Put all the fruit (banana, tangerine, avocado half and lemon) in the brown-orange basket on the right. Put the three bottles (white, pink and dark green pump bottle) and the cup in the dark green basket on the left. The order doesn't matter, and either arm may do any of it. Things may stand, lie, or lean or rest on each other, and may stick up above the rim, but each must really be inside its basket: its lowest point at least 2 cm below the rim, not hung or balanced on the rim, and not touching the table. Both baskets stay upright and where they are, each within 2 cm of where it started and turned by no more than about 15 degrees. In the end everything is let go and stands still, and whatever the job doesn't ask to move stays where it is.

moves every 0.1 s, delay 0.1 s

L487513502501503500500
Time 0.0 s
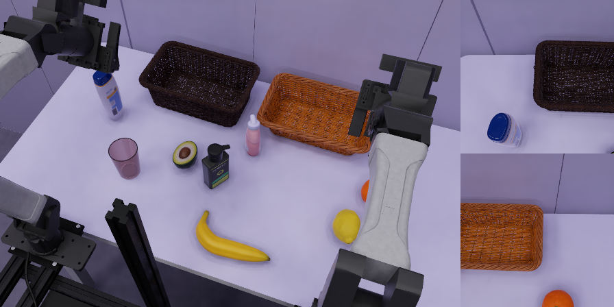C554 R574678388524566571594501467075 L431680440524567570594501466073

L474526504502505499500
L460543505504512498500
L454555505504518498500
L463553507505522498492
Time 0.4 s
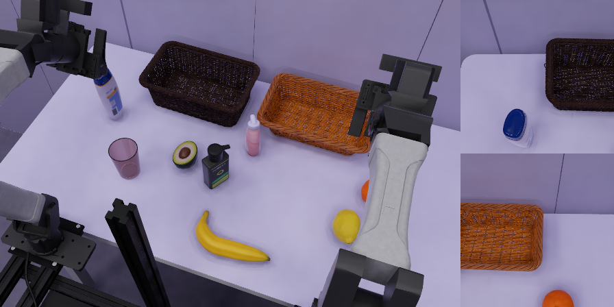C554 R574678388524566571594501467075 L421687441527564572594500465073

L474545510507525497492
L495535517508522497500
L506532521506517498500
L515527519504511499500
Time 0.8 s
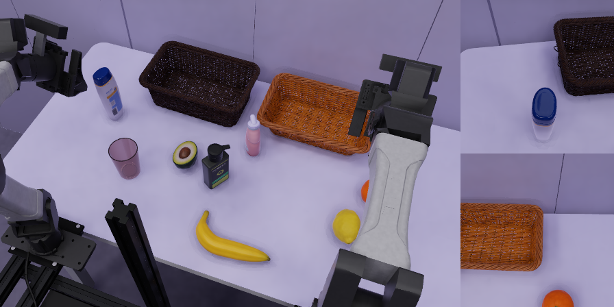C554 R574678388524566571594501467075 L410700445539561569587499452066

L515522517503507499500
L511516510501504500500
L506514504
L502513499
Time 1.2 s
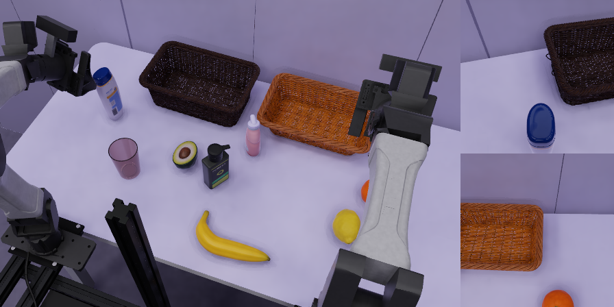C554 R574678388524566571594501467075 L414704451544558569584501445065

L501513497
L501514495496501499500
L501515495496501499500
L501514495496501499500
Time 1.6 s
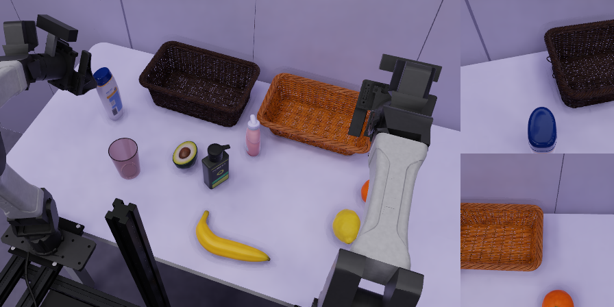C554 R574678388524566571594501467075 L414704451544557569584502445065

L501511495497501500500
L501506497
L501501498
hold
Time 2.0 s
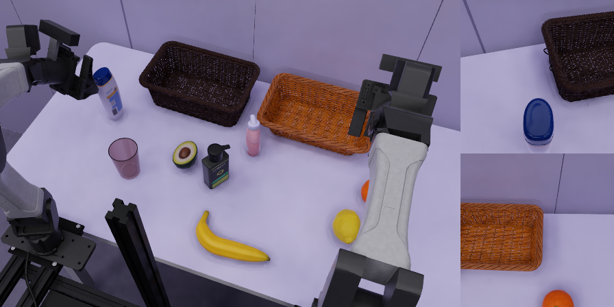C554 R574678388524566571594501467075 L414707450545559567583499445065

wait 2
L504504506
L508509512
L513516520
L514519525
L511516527
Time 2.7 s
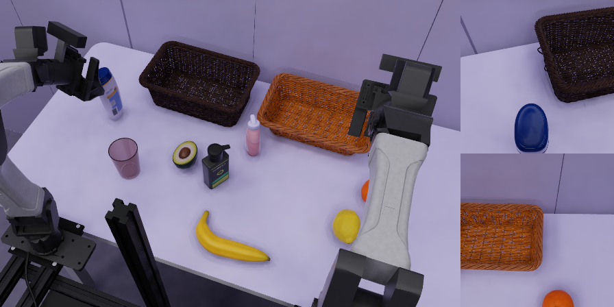C554 R574678388524566571594501467075 L418711452547560565581499442065

L508510527503496500500
L505503526504496500500
L504499525504496500500
L503496522504496500500
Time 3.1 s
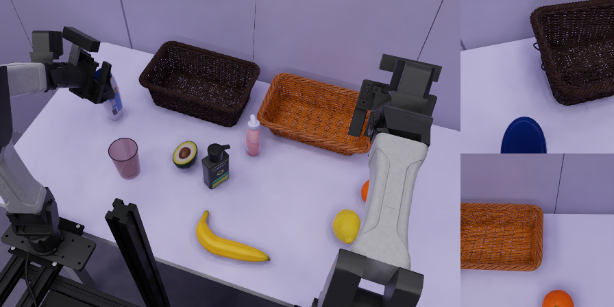C554 R574678388524566571594501467075 L422718456548561563581498441065

L502493521504496500500
L500490519505496500500
L499488517504496500500
L498488515504496500500
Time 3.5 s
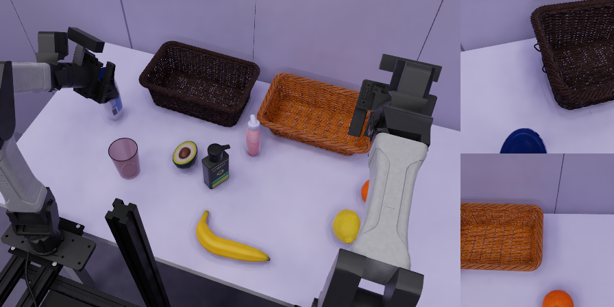C554 R574678388524566571594501467075 L423720459547561563581498441065

L498489513503497499500
L498490512503497499500
L499491512503497499500
L499492510502497500500
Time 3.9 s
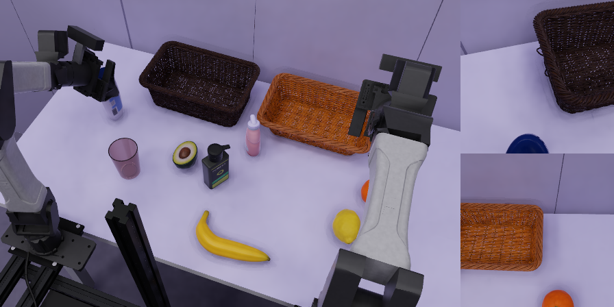C554 R574678388524566571594501467075 L423719460547560565581499442065

L498494507
L499498503
hold
L500503498
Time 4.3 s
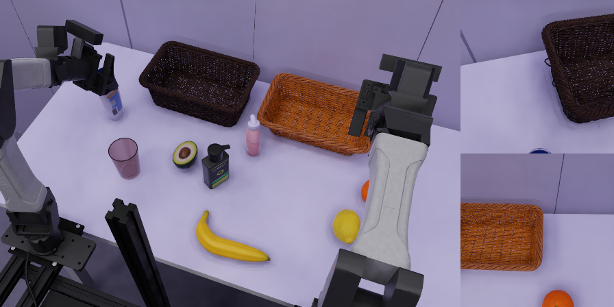C554 R574678388524566571594501467075 L422717463545558567583500444065

L500502498
L500502498
L501502498
L500502498
L500502498
L500502498
L500502498
L500501498
L500502498500500500460
L500501498500500500460
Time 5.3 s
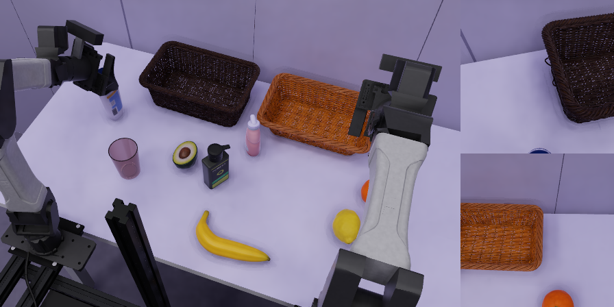C554 R574678388524566571594501467075 L423717463545559567583500444059

L500501498500500500460
L500501498500500500468
L500502498500500500469
L500502498499500500469
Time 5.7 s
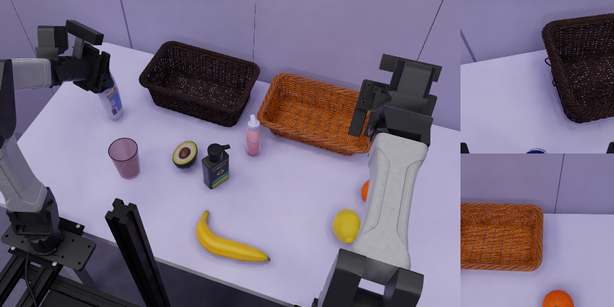C554 R574678388524566571594501467075 L423717463545559567583500444032

L500502498500500500470
L500486498
L500470498
L500444498499502500490
L501418501501503500490
L514398507506505499490
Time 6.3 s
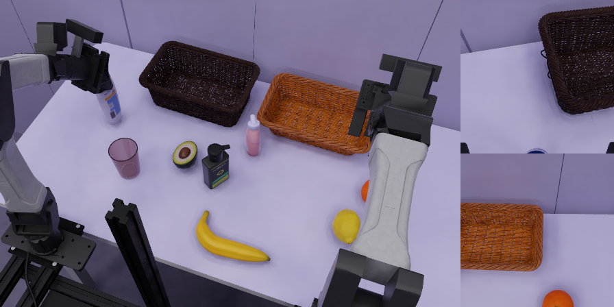C554 R574678388524566571594501467075 L422714460545564563583496444031

L527393505509506499490
L549410499506508499490
L565429493502508499490
L570451498499507499490
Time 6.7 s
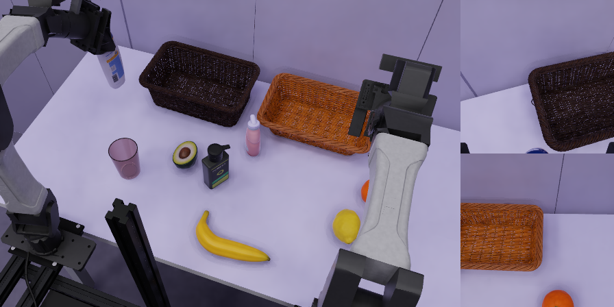C554 R574678388524566571594501467075 L433685464550558564579501438031

L567466509498505499490
L553486532498502499490
L541498549499501500490
L530508566501500499490
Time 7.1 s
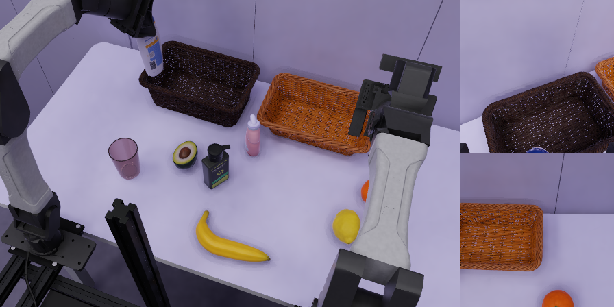C554 R574678388524566571594501467075 L457678466557560556571499429031

L526513575504502499490
L522520569505503498490
L518524562506505497490
L511530542507506497490
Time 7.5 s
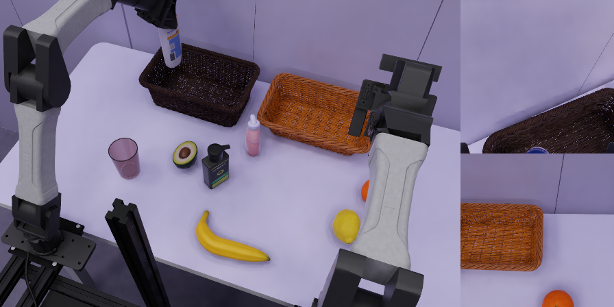C554 R574678388524566571594501467075 L465691486555565552570497429031

L507530532509506496490
L503524521510505495490
L503520516510505495490
L503514515511504495490
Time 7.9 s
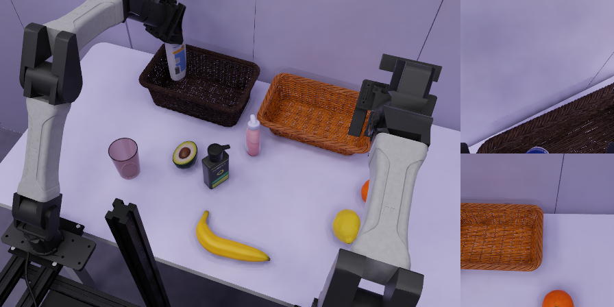C554 R574678388524566571594501467075 L467708491557567549568496427031

L502507514511503495490
L502497515511502495490
L500495512510501496490
L496498508507500498490
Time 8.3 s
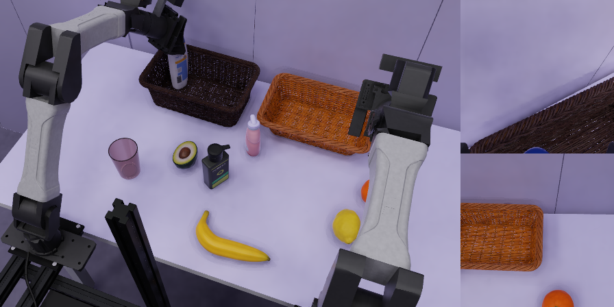C554 R574678388524566571594501467075 L468715491560563550566497425031

L494501505505500499490
L494501506504500499490
L494501505503500500490
L494501505
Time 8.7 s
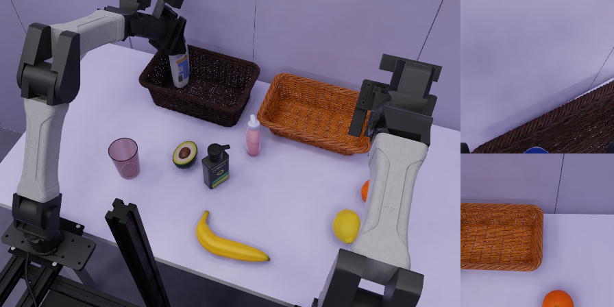C554 R574678388524566571594501467075 L468715492562560552565498424031

L493501504
L493501504
L493501504
L493501504
L494501503
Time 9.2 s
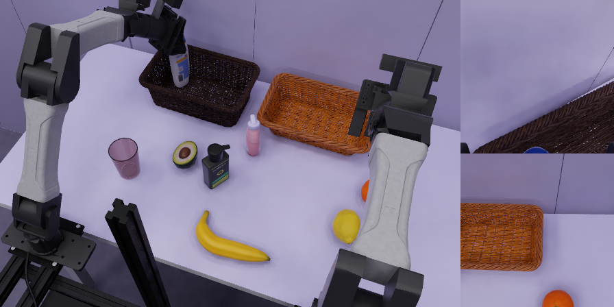C554 R574678388524566571594501467075 L468715492562559551565498424031

L495501503
L496501503
L496501502
L497501502
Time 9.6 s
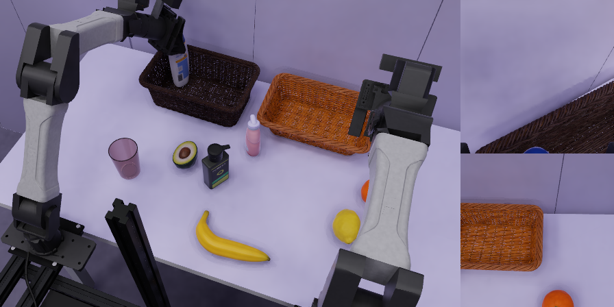C554 R574678388524566571594501467075 L468715492563558551564498423031

L497501501
L497501501
L498501501
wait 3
L499501500500499500534
L499501500500499500534
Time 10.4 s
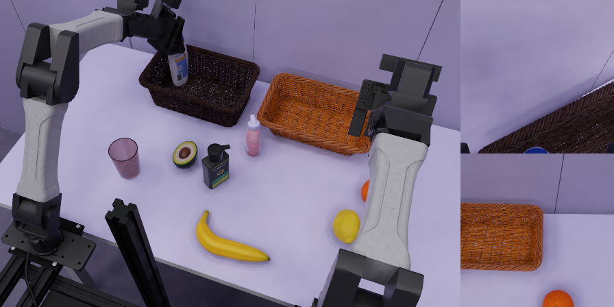C554 R574678388524566571594501467075 L467715493562558552564499423031

L499501500500499500533
L504497498499501498512
L510495496500503497500
L511495496500503497500
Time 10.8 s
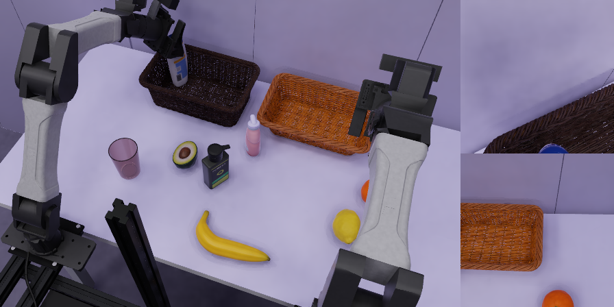C554 R574678388524566571594501467075 L464716494558560555568502426064

L511495496500503497500
L509495497500503497500
L507496498500502498500
L503484496
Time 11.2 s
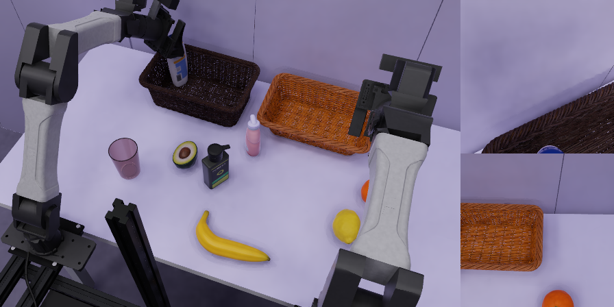C554 R574678388524566571594501467075 L464716494559560554567501426063

L498473494
L489463486
L482452480
L473455469503499499500
